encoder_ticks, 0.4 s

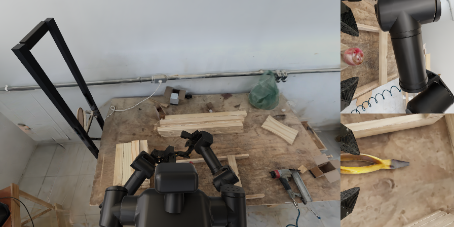R joints -36 -14 33 -69 35 32 77, 514 -104 47, 2 39 -92, 98 -18 -5, 60. L joints -9 19 -31 -127 -4 43 -62, 319 -116 250, 0 -91 -41, -100 0 0, 72. Camera -126 15 1308, 63 0 -78, 1 -100 1
1636,1891,2424,1266,2444,2415,2928,60,1950,2264,1693,599,2004,2539,1337,72

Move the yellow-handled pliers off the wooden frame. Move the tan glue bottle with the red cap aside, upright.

1610,1906,2475,1292,2443,2454,2930,60,1952,2265,1687,614,2005,2521,1345,72
